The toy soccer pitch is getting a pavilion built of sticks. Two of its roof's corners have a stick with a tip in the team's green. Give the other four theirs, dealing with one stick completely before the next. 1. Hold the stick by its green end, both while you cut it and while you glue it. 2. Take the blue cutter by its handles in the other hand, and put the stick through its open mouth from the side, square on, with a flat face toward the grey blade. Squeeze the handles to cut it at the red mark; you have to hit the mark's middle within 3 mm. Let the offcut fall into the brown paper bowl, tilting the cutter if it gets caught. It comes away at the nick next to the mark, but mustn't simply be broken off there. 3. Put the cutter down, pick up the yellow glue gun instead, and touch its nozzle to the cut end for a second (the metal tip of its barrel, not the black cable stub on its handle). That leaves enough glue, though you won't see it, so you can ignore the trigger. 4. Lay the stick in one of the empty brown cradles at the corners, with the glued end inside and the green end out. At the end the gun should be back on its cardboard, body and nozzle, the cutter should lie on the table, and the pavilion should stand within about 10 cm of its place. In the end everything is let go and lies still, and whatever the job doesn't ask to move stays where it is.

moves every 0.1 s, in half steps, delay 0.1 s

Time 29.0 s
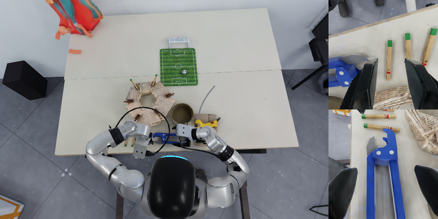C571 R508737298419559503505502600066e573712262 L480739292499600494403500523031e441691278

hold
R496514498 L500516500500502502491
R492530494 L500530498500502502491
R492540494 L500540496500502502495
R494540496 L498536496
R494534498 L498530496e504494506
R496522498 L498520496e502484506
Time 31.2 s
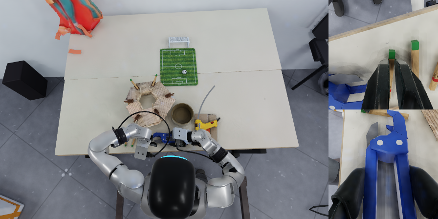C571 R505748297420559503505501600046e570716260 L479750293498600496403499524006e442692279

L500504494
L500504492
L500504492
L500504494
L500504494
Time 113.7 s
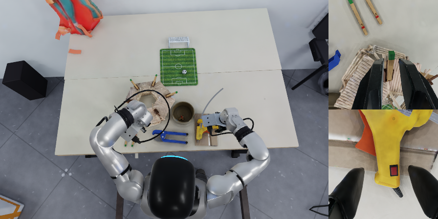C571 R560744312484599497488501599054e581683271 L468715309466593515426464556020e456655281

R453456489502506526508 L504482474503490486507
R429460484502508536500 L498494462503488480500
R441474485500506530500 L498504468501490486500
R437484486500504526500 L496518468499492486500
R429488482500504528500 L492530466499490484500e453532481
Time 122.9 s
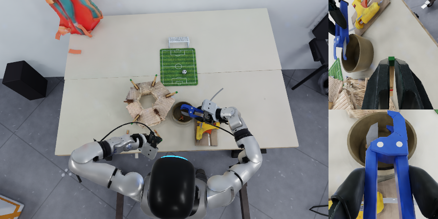C571 R536736325424561521530504595046e579694271 L500730294577560520467566432006e434675267

R495472516512498503500 L548468535488466467495e512520525
R497478514510500503500 L548462541490466467495
R501484510506500502500 L549458545492468466495
R500490506 L543462546490466467495
R500496504 L537464548490464469495
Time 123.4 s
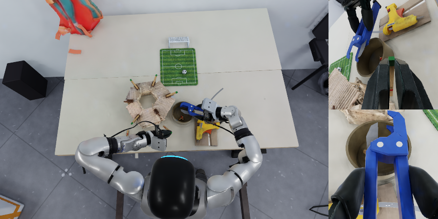C571 R536733327423559523528500596046e579694271 L510724301583543535501563422006e437679274

L531464552490462471495
L529462552490462471495
L527462555490462471495
L523462555492462470495
L519462555492460472495
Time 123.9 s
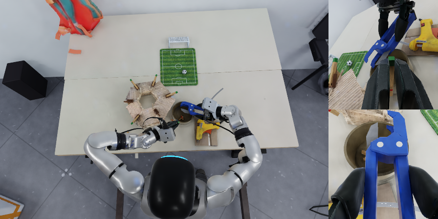C571 R536732327423559524529499596046e578694271 L517717311579528555535552422006e443682281

L517460555492460472495
L517462553492460472495
L515464551492460472495
L513466549490460473495
L511468545490464473495
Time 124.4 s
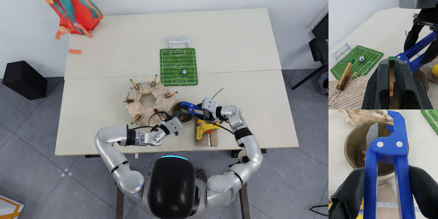C571 R536732327423559523529500596046e578694271 L522712322564519574565538434006e450685287

L506472532495474480495e521518509
L506474528497476480495e521518509
L508474526497476482495
L509476523497476482495
L503480518497484486495
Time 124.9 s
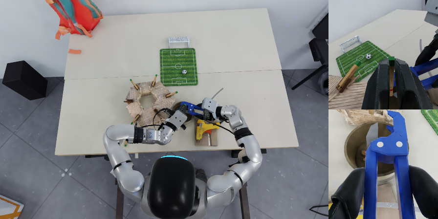C571 R536732327423559523529500596046e578694271 L524709328550516585581524447006e457690289

L505482516497482484495
L507482516495478482495
L509482516495478480495
L503482516495476482495
L503482514495476480495
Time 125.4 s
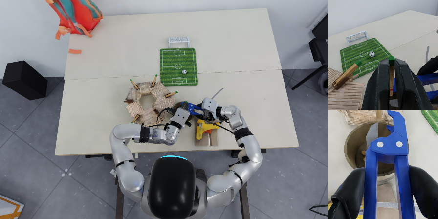C571 R536732327423559523529500596046e578694271 L525709330539516591590514459006e462692291

L503484510495480482495
L501484510497484486495
L500484508499490490495
L502486504500496494495
L502486504
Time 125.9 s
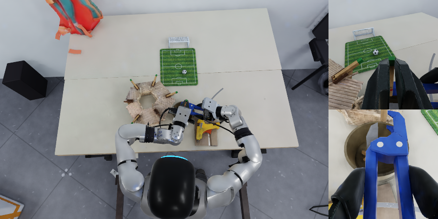C571 R536732327423559523529500596046e578694271 L525709332528516594595506470006e466695291

L504486502
L504484502
L504486502
L502492500
L502496500
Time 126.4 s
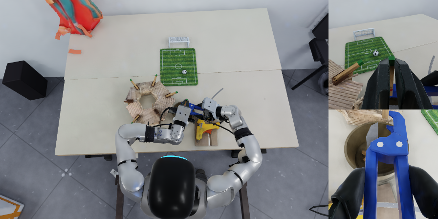C571 R536732327423559523529500596046e578694271 L525707332528516595596504471006e467694291

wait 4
L502512500502500500495
L502524500504502502495
L500534500
L498534500
L498526500
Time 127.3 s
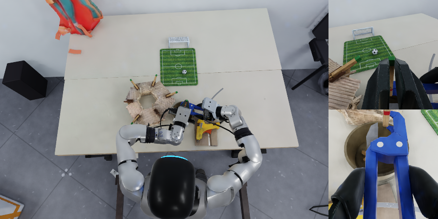C571 R536732327423559523529500596046e578694271 L525711332529515595595504470006e467696291

L498522502
L498520500
L498522500
L498516498
L500516498
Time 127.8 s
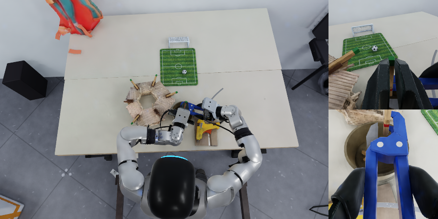C571 R536732327423559523529500596046e578694271 L525715332529515595595504471006e467699290

L500518498
L500518500
L498512500e498518492
L500508498e498514494
hold
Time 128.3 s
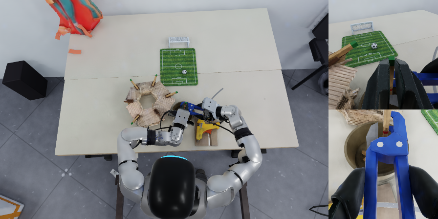C571 R536732327423559523529500596046e578694271 L525718332529515595595504470006e467701289

hold
hold
hold
hold
hold
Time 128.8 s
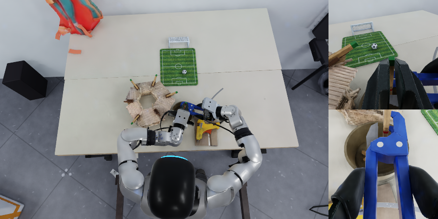C571 R536732327423559523529500596046e578694271 L525717332529515595595505470006e467702289

hold
hold
R502500500500500500490
hold
R500500500500500500460
R500500500500502500460
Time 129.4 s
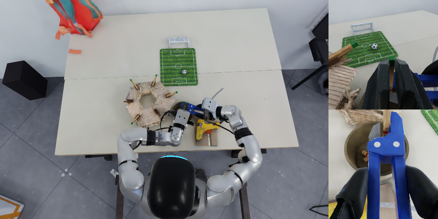C571 R536732327423559523529500596040e578694271 L525717332529515595595505470006e467702289

R498498494500498500473
R498498494500498500473
R496500496500498502473
R496500496
R496500496
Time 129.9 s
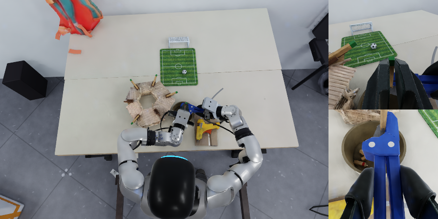C571 R536732328424560525530498595028e579693271 L526718332529515594595505470006e467702289

R496500496
R496500496
R496500498
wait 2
L498482500
L500466500
L502466500506508506495
R504506498 L504470498515516509495
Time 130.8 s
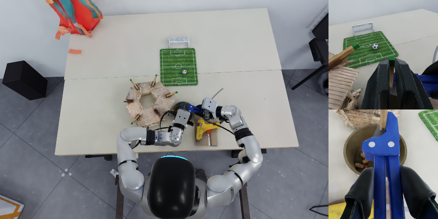C571 R535731328422558525529498596028e579694271 L525716332529515594595507469006e466700289

R506506498 L504478494521524515495
R504506498 L504484492527528520495
R506506500 L503486488529530522495
R506506500 L501488488529528522495
R507500510 L503496480527532524495
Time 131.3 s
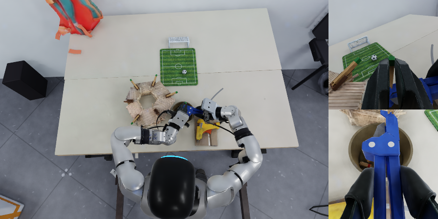C571 R535732326422559521526501596028e579694271 L524713331544506590586526456006e461696289

R507496514504506498490 L506504472524534527495
R505496510 L504502470524534527495
R504496506 L504504468523534525495
R502494504 L500506468523534525495e471492488
R500494504 L500506466523534525495
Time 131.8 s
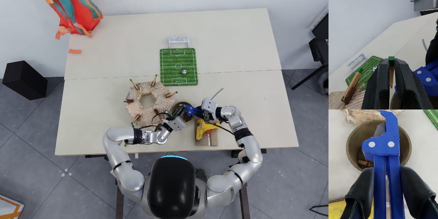C571 R536733326423560523528500596028e579694271 L523713327562500578567551446006e454692288

R500494502 L500504464521534525495
R500496502 L500506462522534527495
L498506462521534525495
L496508462521534525495
L494510462519534525495
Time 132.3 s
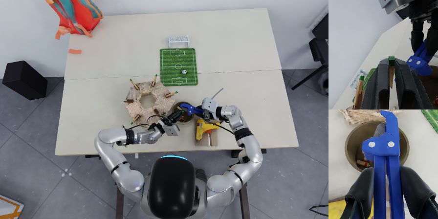C571 R536732327423560523529500596028e579693271 L521714321579502562542572445006e448688285

L492510462519534525495
R493496488500496502490 L490510463519534525495
R488492475500494502490 L488510465521534525495
R479490457498492504490 L486512465519534525495
R475492445496490504490 L486514465520534527495
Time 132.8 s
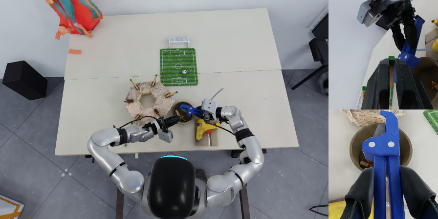C571 R535731325423559522527499596028e580693270 L519714315590508544516586451006e444684282

R466494432496488504490 L484514465520532527495
R460494426498486504490 L482514465517532525495
R469498446498490504490 L487512477511522515495
R465502450498490502490 L487512477509522516495
R461510444498490502490 L483512477513526519495
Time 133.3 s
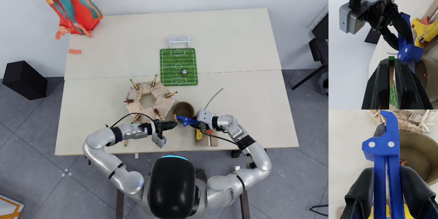C571 R529729312420558515518500598028e584691264 L515716307595520523489593465006e442680279

R469510454496492500490 L487508483511520515495
R461518456496492500490 L485512481511520517495e494500492
R452528459496494498490 L481512477513524519495e491500490
R460524464496494500490 L487504485511520513495
R456532471496496496490 L487506483511522515495
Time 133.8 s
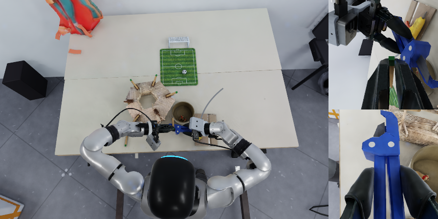C571 R520731304419557510512500599028e584692264 L511718303595531509471593479006e440678278

R446538475496496496490 L483506483513526517495
R457532477496496496490 L485506485509520514495
R463532484 L483508485511520515495
R457536486500498494490 L479508481513526517495
R453538485500496496490 L475508481517532521495
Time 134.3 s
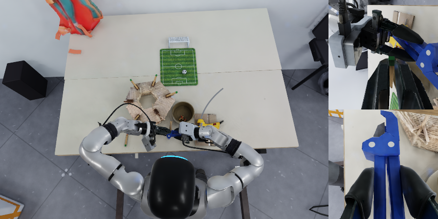C571 R509737300419559508510501599028e580697267 L508720299590542496457590495006e440677277

R465542490500498492490 L471510480515532523495
R484540493500500494490 L473510480515534523495
R492536492 L471510480515534525495
R500530494 L471510482515534525495
R495526490 L471510484515534523495
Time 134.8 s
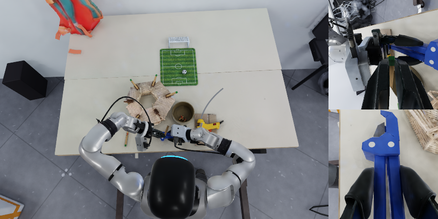C571 R504743299421561508510500600028e575702270 L502722295580558483444581518006e441674278

R497518490 L481508489509522516495
R497516490 L483504491507518514495
R497514488 L483502491507518512495
R497514488 L483504491509520514495
R495512488 L492502492504514508495
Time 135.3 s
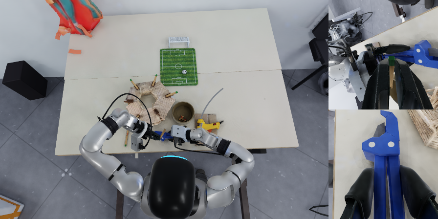C571 R504746300421561508510500599028e575703270 L496724292565572475439569538006e442672278

R495512488 L494502492504512508495
R495512488 L492502492504514508495
R495512486 L492502492505516510495
R495510486 L492502492502514508495
R495508486 L494500492502512508495e502504504
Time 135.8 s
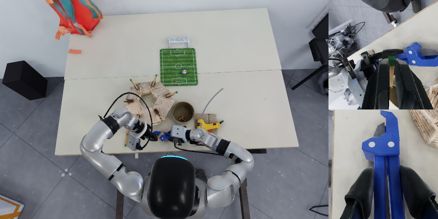C571 R504747300421561509510499599028e574704270 L493725292557577473438563547006e443671279

R495508488496498500540 L496500494502508504495
R495508488496498500540 L500498496
R497506490498498500540
R500504494498500500521 L504498496
R500502496500500500508 L504500496
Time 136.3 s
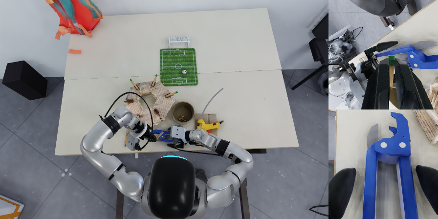C571 R504747299421561507510501600072e574704269 L492725291553580471439559552006e443671279

L504500496
hold
hold
hold
hold
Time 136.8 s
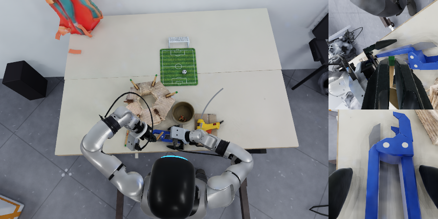C571 R503748298421561507509501600077e574704269 L492725291553580471439560552006e443671279

hold
hold
hold
R502484500
R502468500
R508454504500496494475
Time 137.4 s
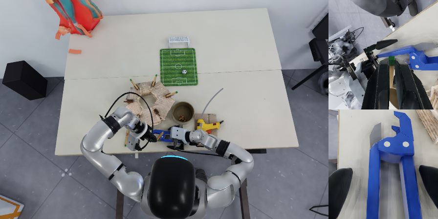C571 R504747298422562507509501600077e575703269 L492725291553579470439560552006e443671279

R512446507501492490475
R539454512501490480486
R559462513501490476500
R563470514501492476500
R565476516501492478500
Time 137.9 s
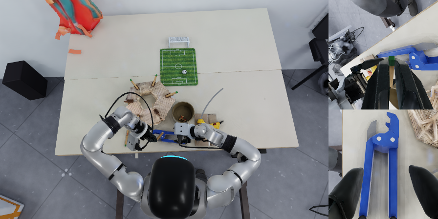C571 R511738300429570504504498600052e578695272 L492725291553579470439560552006e443671279

R569482520501492476500
R578486526502494474500
R553490519501496484500
R555494521503496484500
R566496524503496480500
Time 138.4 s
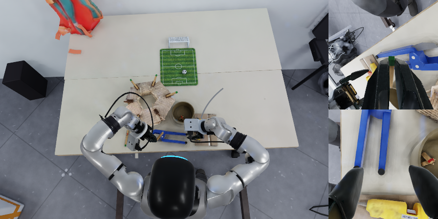C571 R526735303443582500497499600052e581686270 L492725291553579470439560552006e443671279

R582496531504496474500
R557498523503498482500
R559500523503498482500
R568500524503496478500
R576498528503496476500
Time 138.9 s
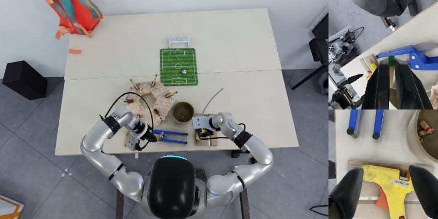C571 R540735306456590498493499600052e583683269 L492725291553579470439560552006e443671279

R559498523503498480500
R551498519503498482500
R545498519503498482500
R541498518501500484500
R535498516501500486500
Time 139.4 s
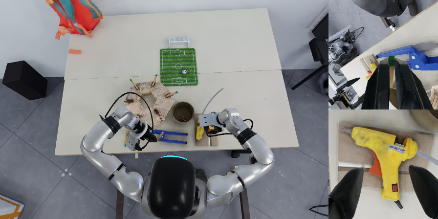C571 R551736309470595497489500599052e582681269 L492725291553579470439560552006e443671279

R527498514501500490500
R523496515504500492500
R519496513504500494500
R517496511501498490500
R519496513501498488500
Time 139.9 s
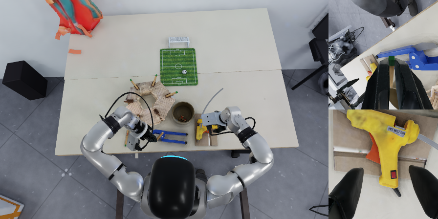C571 R556737310476597496488501599052e582681270 L492725291553579470439560552006e443671279

R521496513501498486500
R517496511501500490500
R509494510
R504494508
R505494510
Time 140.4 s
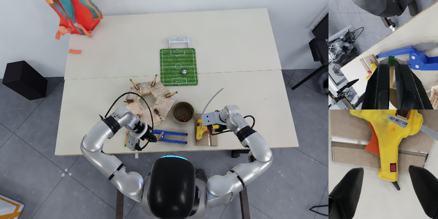C571 R558738311483598495485503599052e581681271 L492725291553579470439560552006e443671279

R505494510
R505492510
R502494506
R502496504
hold
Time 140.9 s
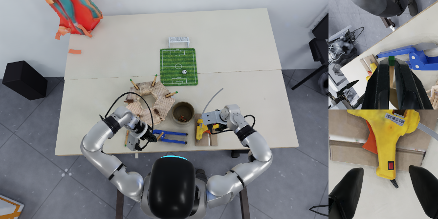C571 R558737312483599495486502599052e581680271 L492725291553579470439560552006e443671279

hold
hold
hold
R500516500502502502495
R498532500502504502495
R500544498
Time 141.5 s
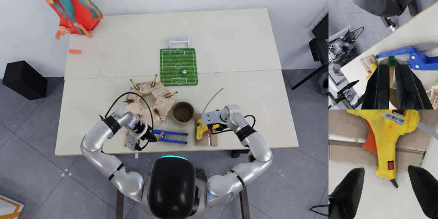C571 R559738312483598496487502599049e581681271 L492725291553579470439560552006e443671279

R500548498
R502546496
R500540496
R502532496
R502526496
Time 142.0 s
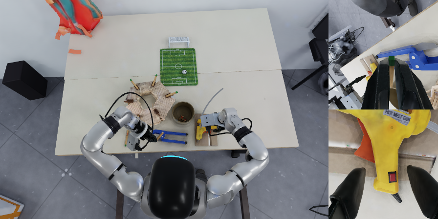C571 R558746312483598497488501599048e580685272 L492725291553579470439560552006e443671279

R502518494
R502512494
R502508494498500500466
R500508494498500500466
R500508494496500500480
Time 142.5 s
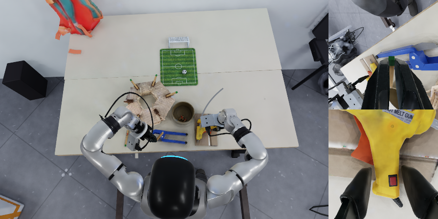C571 R558748312483598497488500599032e580686272 L492725291553579470439560552006e443671279

R500506494498500500485
R500506494498500500485
R500506494498500500485
R502490496 L518504501
R502474496 L536506502
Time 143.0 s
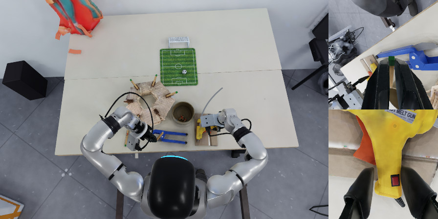C571 R558748312483598497488501599029e580686272 L493725291553580470439560552006e444672280

R498458498498506500490 L560510500
R488444509502512502490 L570514504
R485452511502512504490 L556510507
R477454517502516506490 L547510507
R471456522502518506490 L541510508
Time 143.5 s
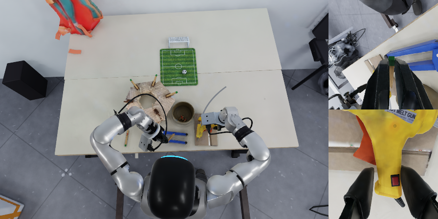C571 R558742312483599497495502600029e580683272 L505727290552579469440560553006e451672286

R469456524504518506490 L542508506
R471462518504514504490 L532506506
R481472513502510504490 L520504505
R481476513502508504490 L514504505
R481478515502506504490 L514504505
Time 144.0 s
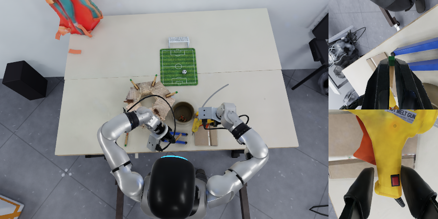C571 R554736315481598500506501600029e579681274 L512729290552579469440560553006e456673289

R479476515504506504490 L514504503
R483478515504506502490 L514504505
R483478515504506502490 L512504505
R481478515504506504490 L512504505
R483480513504506504490 L510502503
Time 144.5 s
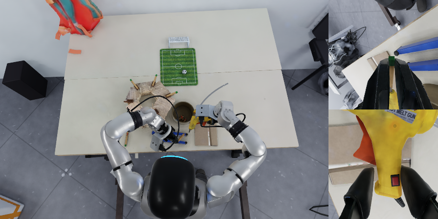C571 R551734317481598501510501599029e577681276 L516729290552579469440560552006e459674290

R489482511 L506502504
R492484508 L502502504
R492484506 L500500504
R492484508
R494486508
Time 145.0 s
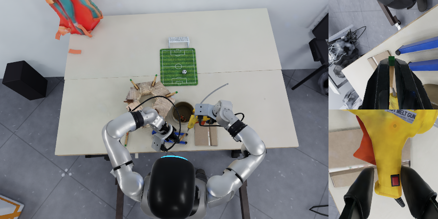C571 R550734317481598501513501599029e576680277 L517730290553579469440560552006e460674291

R496490506
R496494502
R498496502
hold
hold
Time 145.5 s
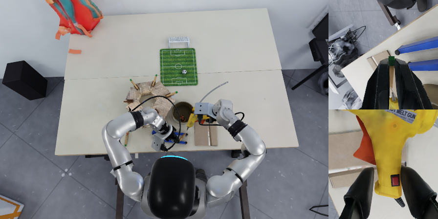C571 R549732318480598503513500599029e576680277 L517730290553579469439560552006e460674291

hold
L500500508
L501500514
L503500516
L503502516
L505502514
L505502512
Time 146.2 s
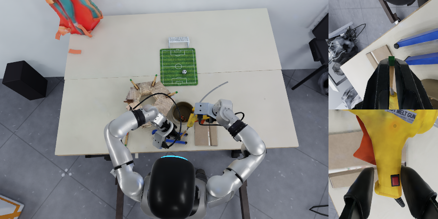C571 R549732318480598503513499599029e576680277 L518730294554579470439561551006e461674291

L507502510
L507500510
L504500508
L500500506
L500500504
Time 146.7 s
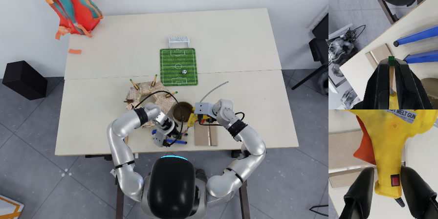C571 R549732318480598504513499599029e576680277 L519730294552579469439561551006e464674292

L500500504
L500500504
L500500504
hold
hold
hold
